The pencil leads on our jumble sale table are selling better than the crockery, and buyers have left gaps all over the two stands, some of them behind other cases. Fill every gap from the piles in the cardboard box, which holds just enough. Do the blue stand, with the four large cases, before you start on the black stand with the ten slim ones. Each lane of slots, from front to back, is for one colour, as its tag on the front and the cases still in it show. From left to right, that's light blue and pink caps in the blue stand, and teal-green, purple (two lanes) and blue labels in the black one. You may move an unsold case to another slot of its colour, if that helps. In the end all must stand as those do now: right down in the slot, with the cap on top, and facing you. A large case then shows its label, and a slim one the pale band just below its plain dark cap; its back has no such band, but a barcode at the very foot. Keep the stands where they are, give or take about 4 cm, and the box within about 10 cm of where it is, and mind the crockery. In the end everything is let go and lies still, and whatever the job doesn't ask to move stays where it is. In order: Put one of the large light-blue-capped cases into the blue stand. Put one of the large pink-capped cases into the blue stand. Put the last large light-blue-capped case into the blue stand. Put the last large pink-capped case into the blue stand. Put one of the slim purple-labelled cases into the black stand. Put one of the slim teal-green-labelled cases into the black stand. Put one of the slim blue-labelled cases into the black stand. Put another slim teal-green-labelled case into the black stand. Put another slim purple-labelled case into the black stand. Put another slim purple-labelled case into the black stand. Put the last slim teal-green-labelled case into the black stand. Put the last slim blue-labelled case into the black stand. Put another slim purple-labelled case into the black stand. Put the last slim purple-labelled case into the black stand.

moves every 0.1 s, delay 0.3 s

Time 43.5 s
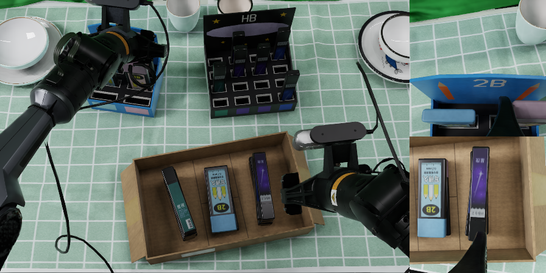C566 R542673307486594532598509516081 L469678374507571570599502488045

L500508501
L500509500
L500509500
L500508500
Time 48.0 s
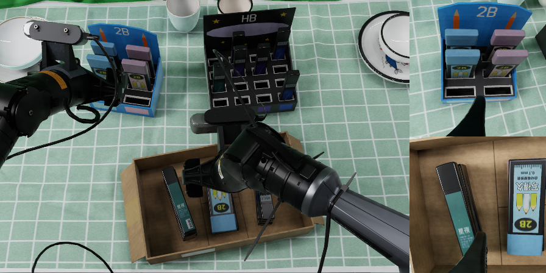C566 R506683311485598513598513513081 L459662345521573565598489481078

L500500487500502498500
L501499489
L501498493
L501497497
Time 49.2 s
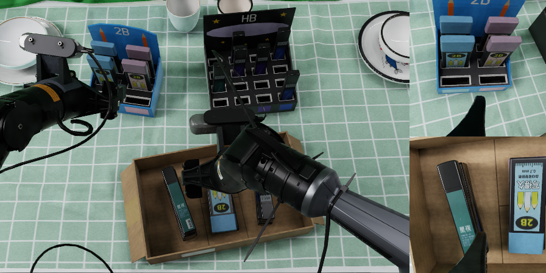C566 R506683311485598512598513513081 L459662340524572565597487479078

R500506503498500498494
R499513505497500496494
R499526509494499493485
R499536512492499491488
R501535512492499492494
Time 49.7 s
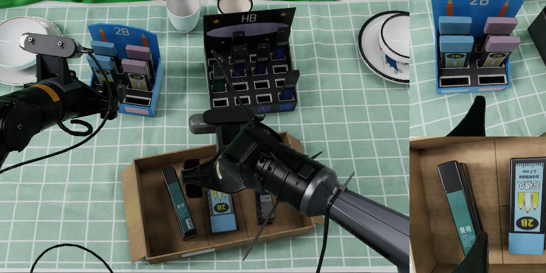C566 R506683311486598512598513512078 L459662340524572565597486479078

R503537511492500493500
R503539510492500493500
R503531508494500495500
R503526506497500497500
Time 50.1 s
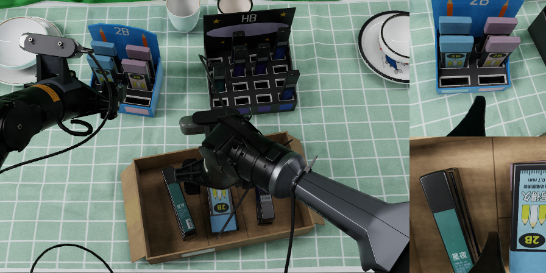C566 R504694314494600504599505513065 L459662340524572565597486479078

R502522504
R501519504
R502517503
R502511503
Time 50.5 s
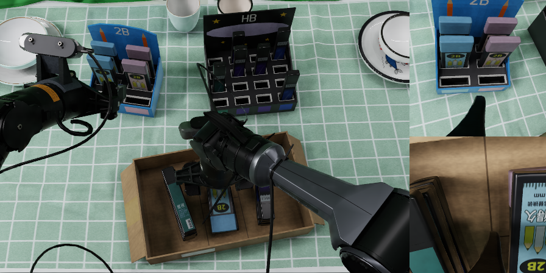C566 R505704315501600497599500512065 L459662340524572565597486479078

R502506503
R502504502
R503503502
R503503502
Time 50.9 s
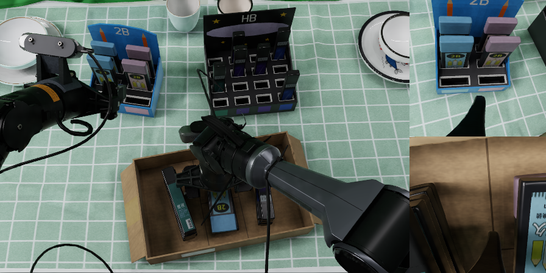C566 R505708316501600497599500512065 L459662340524572565597486479078

R503502502
R502501502
R501501501
R500501500500500500460
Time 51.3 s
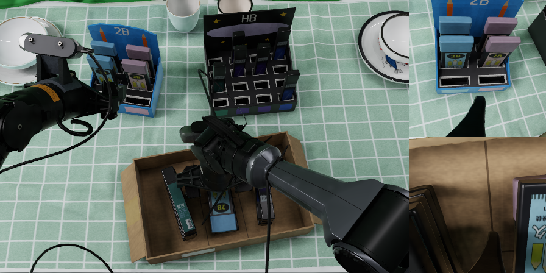C566 R505709316500600497599500512065 L459662340524572565597486479078

R500500500500500500460
R500500500500500500460
R500500500500500500460
R500500500500500500460
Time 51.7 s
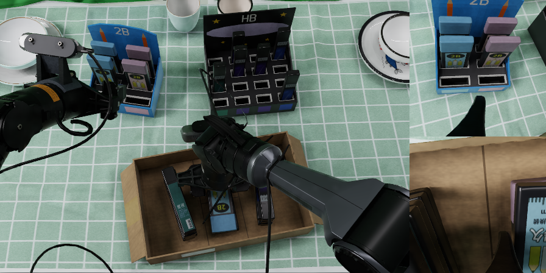C566 R505709316500600497599500512048 L459662340524572565597486479078

R500500500500500500460
R500493500
R500487500
R500473500502500502490
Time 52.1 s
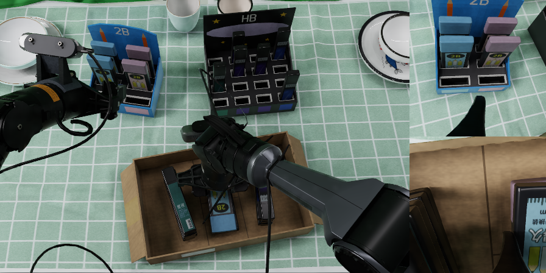C566 R505709316500600497599500512045 L459662340524572565597486479078

R499459501504500504490
R499454502505500506490
R498451507506505510490 L501497502499498498500
R498452512505509513490 L503493504498497497500
R498459512504509512490 L503492504498497497500
R498461516503512514490 L505487508497493494500
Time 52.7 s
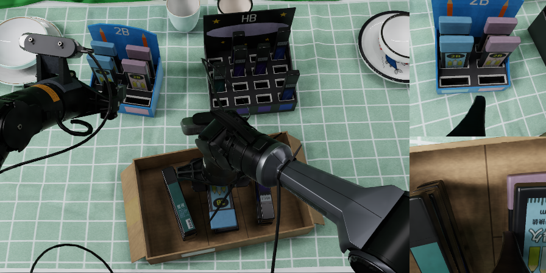C566 R505700317496600501599504512045 L459662340524572565597486479078

R498462519502515516490 L507484511495489492500
R499461524502518518490 L509478515494484490500
R499460527502519519490 L510475516493482488500
R497460530503519520490 L509476516493481488500
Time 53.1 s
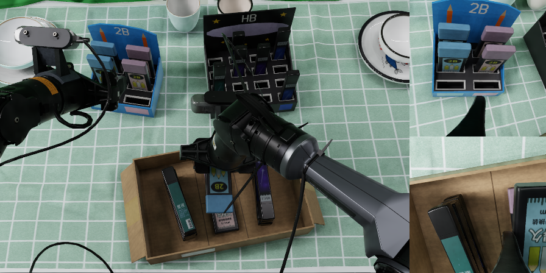C566 R505689321484599505599516502045 L460658342525572565597481485078

R495460532504520520490 L508478515493480487500
R493460533504520520490 L508481514494480487500
R492460534504519520490 L507483513495479487500
R490460535505519520490 L506484513496479488500
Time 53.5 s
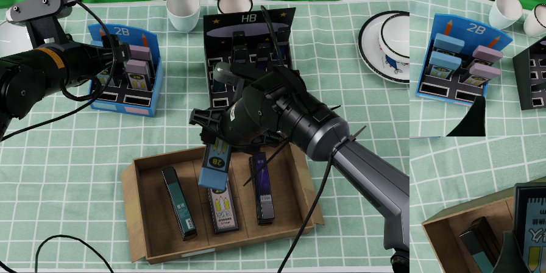C566 R506680330469594510593532482045 L464648348522572566594467505078

R489461536505519520490 L506485513496479488500
R487464537504519521490 L505486513497480487500
R486466538504519521490 L505487512497480487500
R485468538503518521490 L505489512498480487500
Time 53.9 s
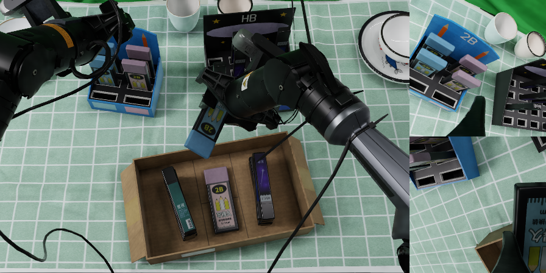C566 R504671340455587521579550464045 L467640353517572568584454528078

R484468537503518521490 L505489511498480487500
R483468537502518521490 L505490511499480486500
R482469537502518521490 L505491512499480486500
R481469536502517522490 L505492512500480486500
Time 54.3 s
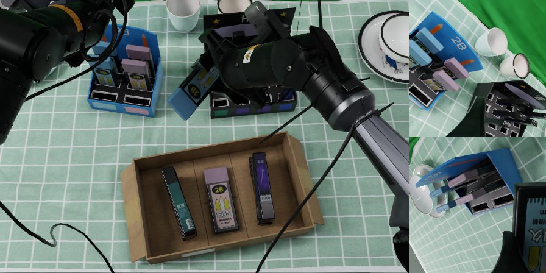C566 R500663352444575534558565452045 L469635358513571570568442546078

R481470535502517522490 L506493512500480486500
R480470534501516523490 L506494510501482486500
R478471532501515524490 L505495509501483487500
R483477520501510517490 L503498507501489492500
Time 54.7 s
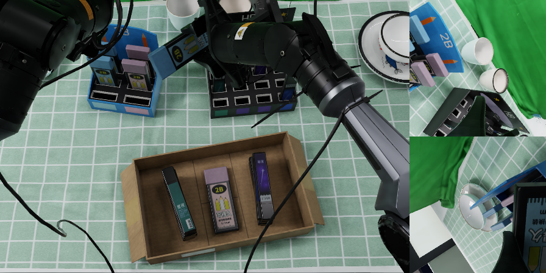C566 R494656363438563546533575443045 L470630362509569572545433558078

R483478517501508516490 L502500505501493496500
R482478514501507516490 L502501504500495498500
R481478514501507516490 L503501503500496498500
R486481509501505512490 L502501503
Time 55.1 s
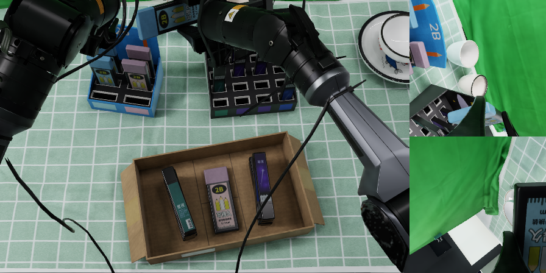C566 R490652373435551556508579439045 L472627365506566574525427563078

R488482507501504511490 L501502502
R488483506502504510490 L501502502
R488482506502504510490 L501503501
R488483505502504510490 L501503501
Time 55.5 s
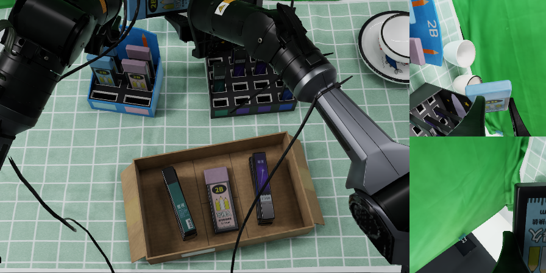C566 R486650378433543561494578438045 L472627366506566575520426564078

R489483505502503509490 L501503501
R491484503502502507490
R491484503502502508490
R491483503501502508490
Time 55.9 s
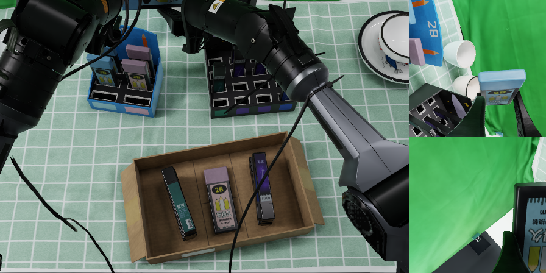C566 R483649380433539564485577438045 L472627366505566575520426564078

R491484502502502507490
R493485500502501505490
R495486498502500504490
R496486498502500503490
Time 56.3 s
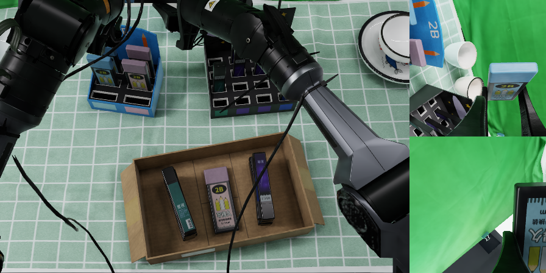C566 R481648382433535565480576438045 L472628366504566575521426564078

R496487498503500502490
R496487498503500502490
R497489498502500502490
R498491499
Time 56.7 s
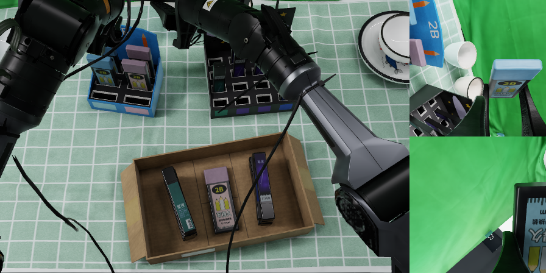C566 R481648382433534565478575438045 L472628366504566575521426564078

R500494499
R500496499
hold
hold
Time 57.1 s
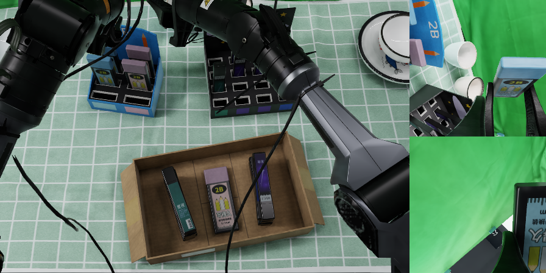C566 R480646382432532566476575439045 L472628366504566575521426564078

L498502505500500500495
L497505509
L495512518500501501485
L493516526500502501487
L494516526500503500493
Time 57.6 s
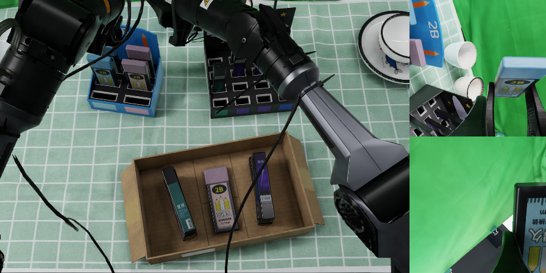C566 R479645382432532566476575439045 L472628366504566575521426564076

L496514523
L499508517
L500504513
L501501508
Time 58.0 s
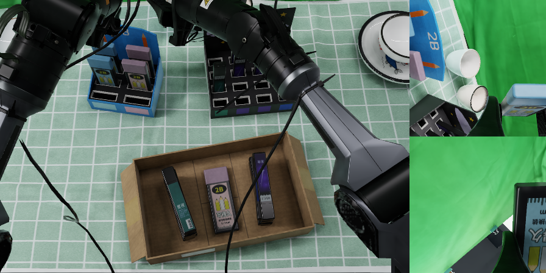C566 R480645382432532566476576439045 L470634373504568573523428565062

L501499505
L500498503
L500497503
L500497503
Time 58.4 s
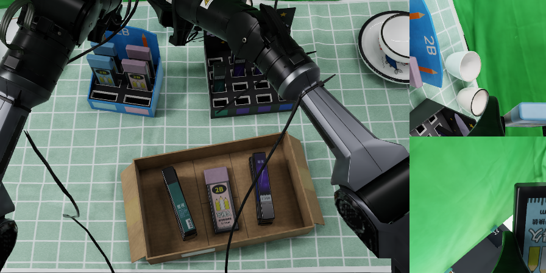C566 R480645382432532566476576439045 L470636376504568573523428565062

L500498503
L500498502501501500460
L500499501500501500460
L500500500500500500460
L500501500500500500460
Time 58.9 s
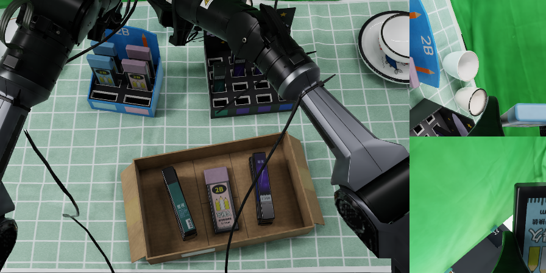C566 R480645382432532566476576439045 L470636376505567574523427565054

L500501500499500500460
L500501500499500500460
hold
hold
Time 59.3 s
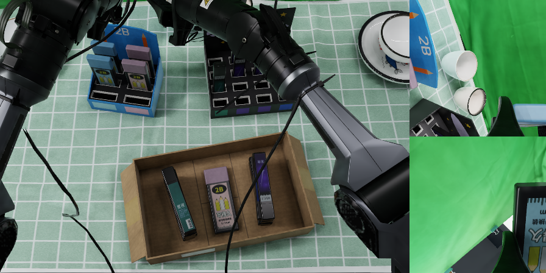C566 R480645382432532566476576439045 L470635377506567574523427564045

R500500500500500500518
R500501500500500500518
R500501500500500500515
hold
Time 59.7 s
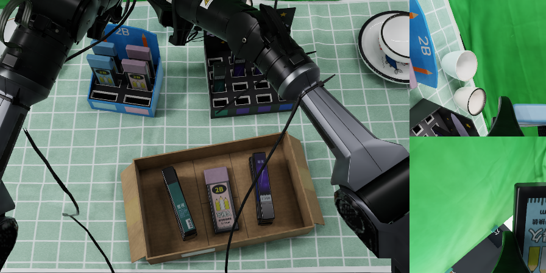C566 R480645382432532566476576439045 L470635377506567574523427564045

L499497499
L499497499
L499498499
R505499496
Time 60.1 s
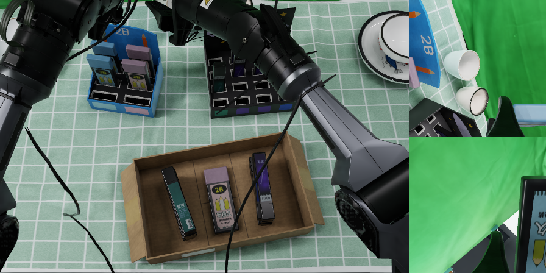C566 R480645381432531566476576439061 L470636377506568573523428565045

R509497491
R515495479501498496500 L498499498501501502490
R520493470503496492500 L497499497501503503490
R516494477503496493500 L497500497501503503490
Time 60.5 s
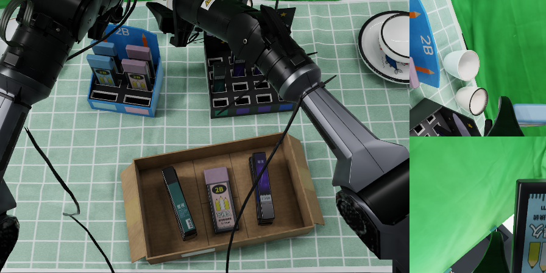C566 R480645381432532566476576439061 L470636377506568573523428565045

R513500477503494489500 L495500496501506507490
R511508475503492485500 L493500494501510511490
R512515469503489480507 L491501490501514515490
R513517466505487477507 L489502488501516517490
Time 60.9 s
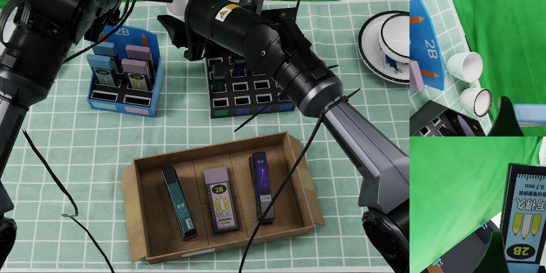C566 R485642372432534564484579441061 L469637376505568573527429565045

R515517465505487477506 L489503488502517518490
R516518464505487477500 L489504488502517518490
R517518464505486477500 L489504487502518518490
R518519464505486477500 L489504487502518518490
